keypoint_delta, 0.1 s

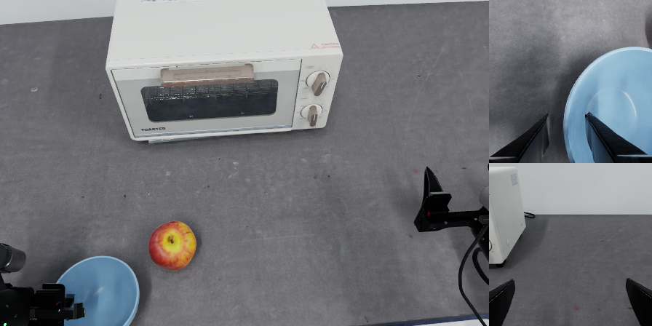R 308 474 315, -7 15 99, 100 1 7, 92. L -258 562 165, 20 87 46, 98 -19 -7, 30. Camera 605, 0 82 58, 100 0 0

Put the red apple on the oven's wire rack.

R500500500 L500490499505499499496501500
